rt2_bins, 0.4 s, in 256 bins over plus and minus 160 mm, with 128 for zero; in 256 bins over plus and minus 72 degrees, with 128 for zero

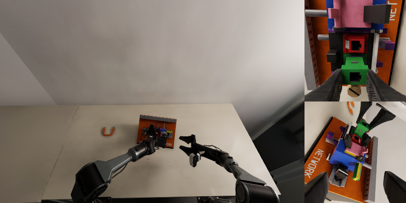R 294 -159 179, 52 79 -34, 38 14 91, 70. L 351 17 160, 65 -9 -75, -75 10 -66, 31. Camera -52 34 926, 67 -2 -74, -1 -100 2

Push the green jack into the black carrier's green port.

0 128 128 128 128 128 128 75 130 127 127 128 128 128 255
